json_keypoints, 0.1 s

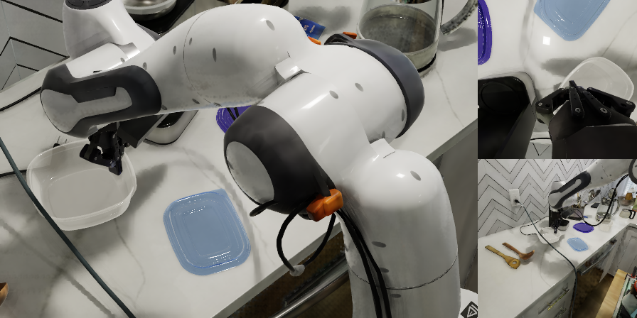R 609 -79 43, -1 -1 -100, -18 98 0, 0. Camera -162 482 1053, 46 -51 -73, -75 -67 0
{"arm": {"points": [609.4, -78.5, 163.3, 610.3, -89.1, 43.4, 606.7, -69.0, 43.3]}}

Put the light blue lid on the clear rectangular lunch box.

{"arm": {"points": [610.3, -78.8, 162.3, 611.1, -89.1, 42.3, 607.6, -69.2, 42.3]}}
